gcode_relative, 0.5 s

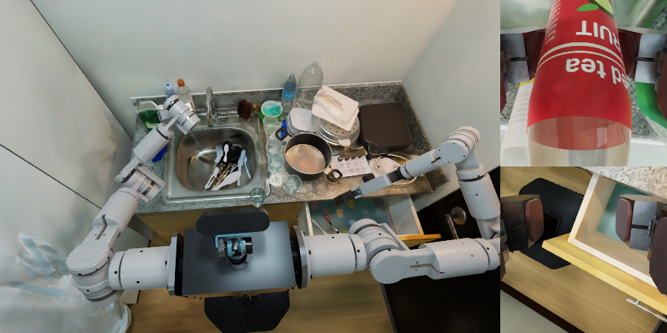R 251 -443 526, 7 37 -93, 33 -89 -32, 75. L 771 278 437, 48 13 -87, -26 97 0, 60. Camera -114 -25 1571, 46 -3 -89, -7 -100 0

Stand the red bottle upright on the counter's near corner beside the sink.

T1 G91 G1 X28.9 Y28.7 Z22.5 A-9.4 B4.8 C-9.7 S80.3
T2 G91 G1 X-25.7 Y-1.9 Z20.3 A0.0 B0.0 C0.0 S59.7
